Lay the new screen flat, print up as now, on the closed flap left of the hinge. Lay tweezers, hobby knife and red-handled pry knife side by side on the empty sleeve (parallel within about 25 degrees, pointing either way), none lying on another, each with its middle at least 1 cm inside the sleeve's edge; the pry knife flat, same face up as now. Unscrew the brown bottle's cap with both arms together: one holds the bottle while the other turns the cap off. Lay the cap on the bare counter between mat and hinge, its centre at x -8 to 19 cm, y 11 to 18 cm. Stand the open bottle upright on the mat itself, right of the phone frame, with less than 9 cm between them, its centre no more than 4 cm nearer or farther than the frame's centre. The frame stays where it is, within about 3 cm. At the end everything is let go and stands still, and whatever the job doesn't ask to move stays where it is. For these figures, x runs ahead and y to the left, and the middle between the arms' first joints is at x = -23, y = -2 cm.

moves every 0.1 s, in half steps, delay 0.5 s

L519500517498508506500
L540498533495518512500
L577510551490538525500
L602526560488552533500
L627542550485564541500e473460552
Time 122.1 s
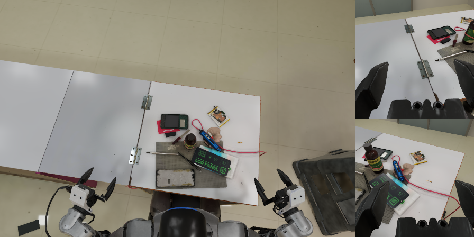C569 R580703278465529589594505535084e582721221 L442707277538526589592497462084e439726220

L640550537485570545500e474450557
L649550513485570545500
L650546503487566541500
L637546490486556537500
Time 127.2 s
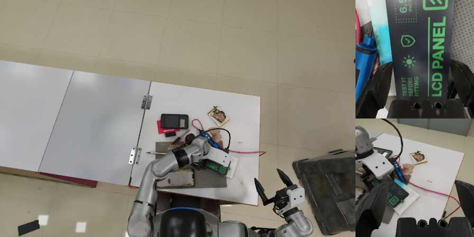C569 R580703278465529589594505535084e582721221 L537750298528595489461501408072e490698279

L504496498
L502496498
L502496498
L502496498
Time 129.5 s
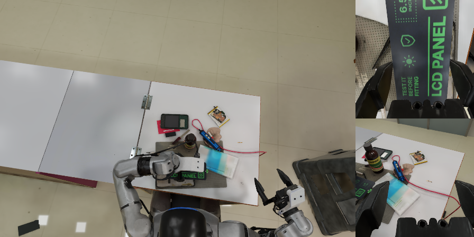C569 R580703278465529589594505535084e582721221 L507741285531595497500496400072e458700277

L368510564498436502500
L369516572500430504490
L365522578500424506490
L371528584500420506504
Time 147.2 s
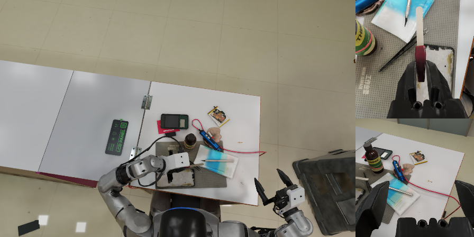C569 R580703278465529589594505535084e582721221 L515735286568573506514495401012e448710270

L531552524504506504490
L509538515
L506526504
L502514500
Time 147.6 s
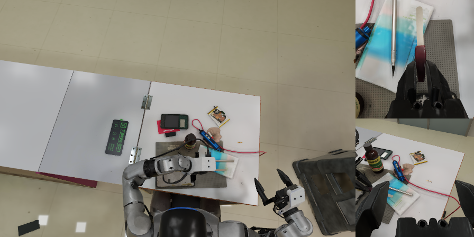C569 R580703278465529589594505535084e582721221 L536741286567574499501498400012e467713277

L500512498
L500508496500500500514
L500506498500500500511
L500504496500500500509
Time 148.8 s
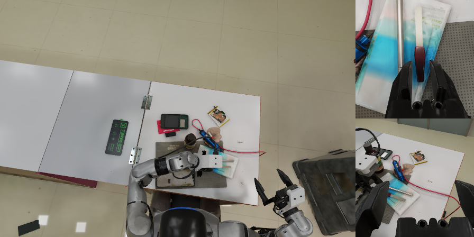C569 R580703278465529589594505535084e582721221 L542750290566575499498500400022e473714278

L500474500
R484518507496494494460 L485464491498500500522
R467534512491490489460 L471460482498500498522
R436562524485482481460e487514489 L437458478498500498513
R414578531481478477478e484516495 L413456477498498496500
R402578532483474479491 L390454499
R406568530487476481500 L383450517496498496500
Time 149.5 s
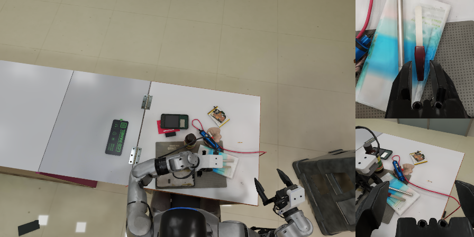C569 R579703278465530589594505535078e582721221 L541748290565576499498501400026e472713278

R414560527489482485500 L381454545
R418554523489484487500 L384458561500498496500
R406554524489482487500 L383468573504496496500e448476461
R398556528489480487500 L377480577504494498500e464488468
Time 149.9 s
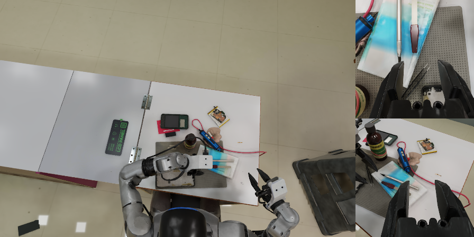C569 R570714282461541582590499543032e580723219 L529742288565576500500500400043e461711276

R388562527485480485500 L379484575504494498500
R386568525483482485500 L379484575506494500500
R389578519475480476500e467518642 L404488558504494500500
R391586513470478470500e452504635 L425490543
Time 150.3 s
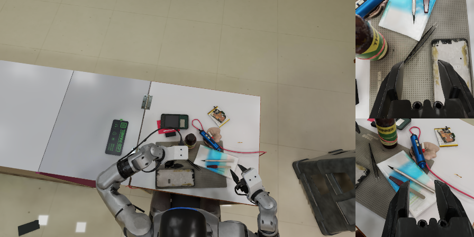C569 R556725287460552575586493551031e581723221 L507736295566575500503498400043e445704270

R397578510466476466500 L456492523
R404574504464476464500 L479494513
R436560496472480468500 L494494504
R464548494479486477500e473472548 L496494504
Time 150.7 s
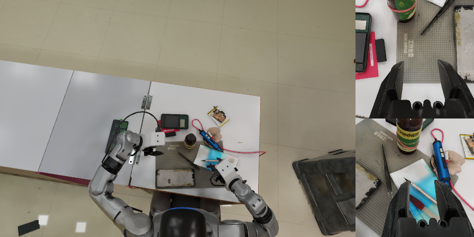C569 R538733294457559569579487560031e582721238 L487734307567575503506499400043e441702266

R486524495491494489500e497478520 L496494502
R490504501 L496494502
R492494503 L498496502
R494488508
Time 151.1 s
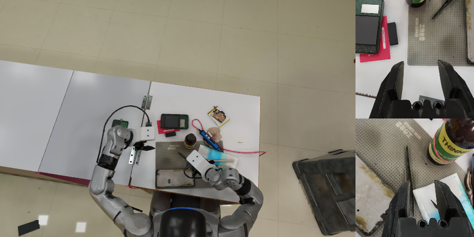C569 R520744297462576552567484573031e573720260 L480733311566575504507499400043e442702266

R496488508
R496488508
R496490508
R496490506
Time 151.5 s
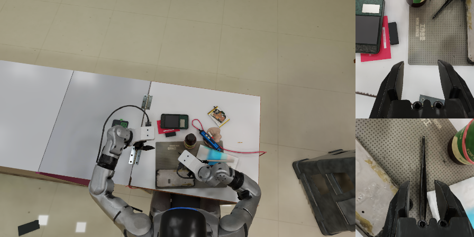C569 R518750295466583544562485577031e570718264 L480733311566575504507500400043e442701266

R498492504
R498496502
hold
hold
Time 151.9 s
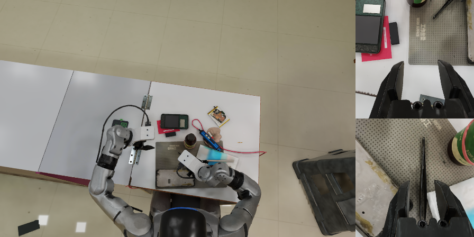C569 R518750295466583544562485577031e570718264 L480733311566575505507500400043e442701266

hold
R498508504
R495516510
R499524512
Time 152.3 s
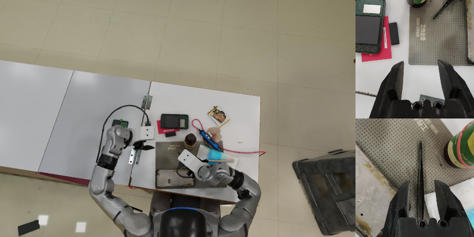C569 R517749296466582545563484576031e570717265 L480733311566575505507500400043e442701266

R503530508e508498495
R504526502e512492497
R502522498
R500514498500500500469
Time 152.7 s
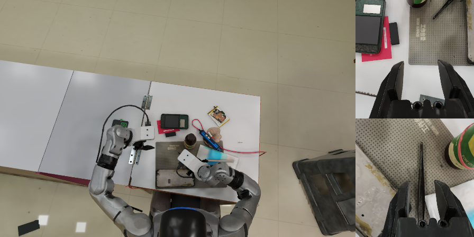C569 R517749296465582545562485577031e570717265 L480733311566575505507500400043e442701266

R504512500500500498469
R504510498500500498483
R502508498498500498494
R504500498498502498494
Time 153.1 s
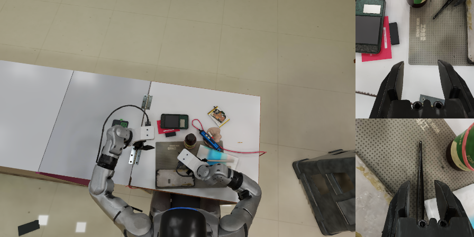C569 R517752298465582545562484577031e570718264 L480733311566575505507500400043e442701266

R504492496498502498495
R502476496e505476512
R500464498e507468516
R500476496
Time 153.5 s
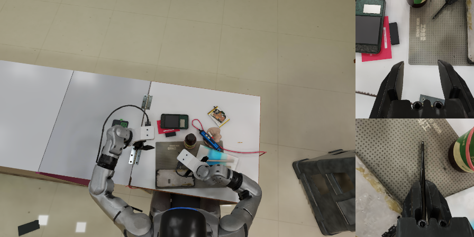C569 R516753298465581546562484577007e570717264 L480733311566575505507500400043e442701266

R499496490
R502504494
R502502496
R502502498
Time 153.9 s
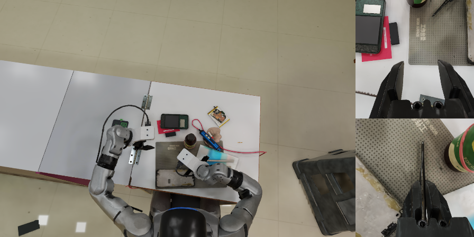C569 R517750299466581547563482576007e570716265 L480733311566575505507500400043e442701266

R504504498
R502502498
hold
hold
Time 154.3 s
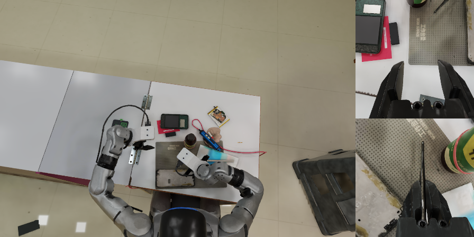C569 R516748298466582546562483576007e571713267 L480733311566575505507500400043e442701266

hold
hold
hold
R504496500500492500495
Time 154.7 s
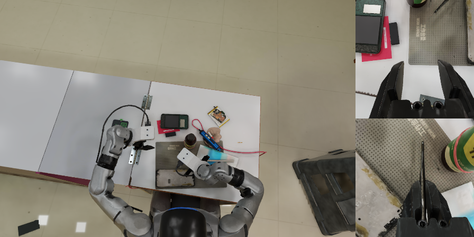C569 R517748298466582546563483576007e571713267 L480733311566575505507500400043e442701266

R508492502500486500495
R520484505504478498495
R528480506508474499495
R540480506508470499495
R546482507508468499495e554448463
R553484513508464500495
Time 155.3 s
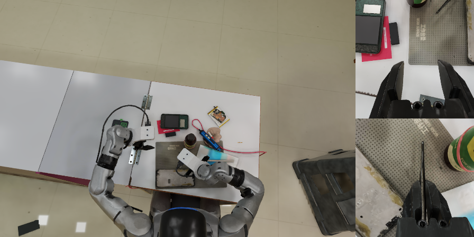C569 R517748297464583543561485578007e572713266 L480733311566575505507500400043e442701266

R557488512504460500495
R561494524502452502495
R568502530500448500495
R558518536500452500495
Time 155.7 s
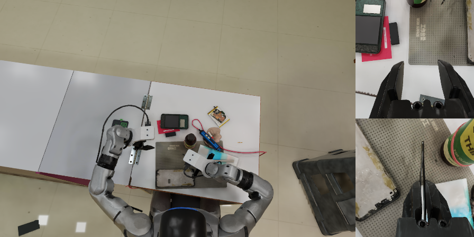C569 R523746297459583538548484586007e578707263 L480733311566575505507500400043e442701266

R550530537500460498495
R530534528500474498495
R525532522502486496495
R515522513
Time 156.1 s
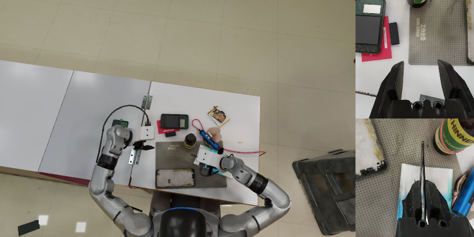C569 R532744299449581527526484595007e586699256 L480733311566575505507500400043e442701266

R510516507
R506510502
R504506502
R502502504500502500514
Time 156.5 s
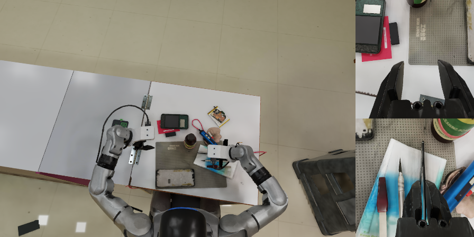C569 R539749304443581515505485599007e584701257 L480733311566575505507500400043e442701266

R504500504500502500513
R504500504500502500510
R504500502
hold
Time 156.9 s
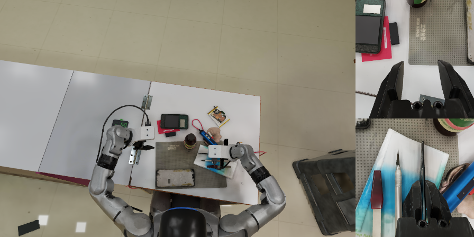C569 R540752305444582514503485599007e584702258 L480733311566575505507500400043e442701266

hold
hold
R500490502
R500484502
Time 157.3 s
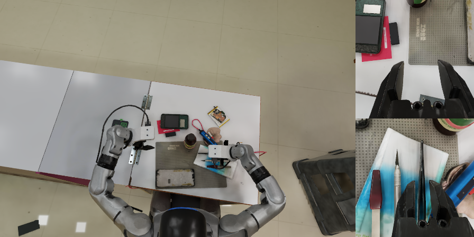C569 R541752305444582514503485599018e584703258 L480733311566575505507500400043e442701266

R500478500500504502500
R500472502502506506500
R494472502503516522540
R490474501506526534540
R478472499507538551540
R466462502512544559528
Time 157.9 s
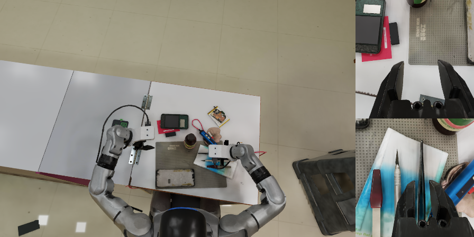C569 R541751305444582514503485599018e584702257 L480733311566575505507500400043e442701266

R451454507514548565516
R447448511514550567506
R447452517514546563500
R449458519512542559500e482568471
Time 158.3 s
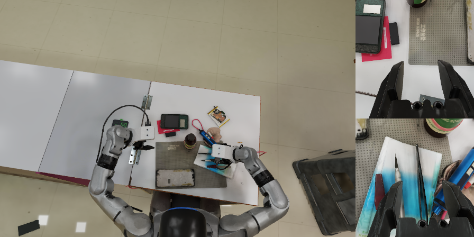C569 R541748305437574522517485597056e586702253 L480733311566575505507500400043e442701266

R456472525509530543500e475564486
R464484526508520527500
R483496519505510508500
R494504506
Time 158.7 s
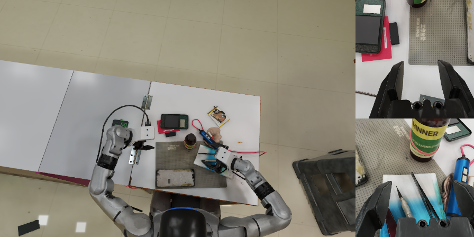C569 R533744305425547547549492587078e588708245 L480733311566575505507500400043e442701266

R498504498
R494502496
R494502496
R494502496
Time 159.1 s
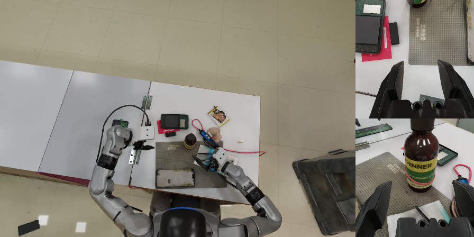C569 R526739309426525562565502576078e584717243 L480733311566575505507500400043e442701266

R494500496
R496498498
R496498498
hold
hold
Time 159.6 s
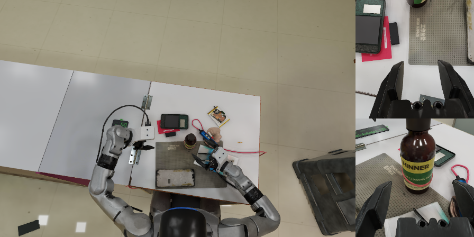C569 R526740310427525564566502575078e584718243 L480733311566575505507500400043e442701266

hold
hold
R483502513
R466506524
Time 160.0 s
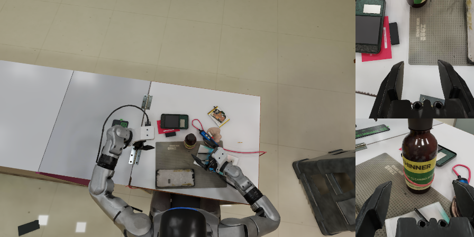C569 R525740310427525563566502575078e583719244 L480733311566575505507500400043e442701266

R460516534
R466524534496502496500
R472524532496502496500
R476520527
R487516519
R493512512
R500508508498502498460
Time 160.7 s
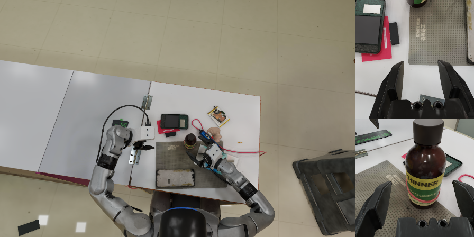C569 R519739314426523563565502576078e580721248 L480733311566575505507500400043e442701266

R500506504498500498460
R500504502498500498465
R500504500498500500483
R500504500500500500483
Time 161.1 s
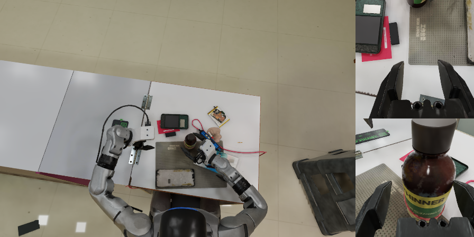C569 R514742318426524563565502576078e576723252 L480733311566575505507500400043e442701266

R500502500500500500483
hold
hold
hold
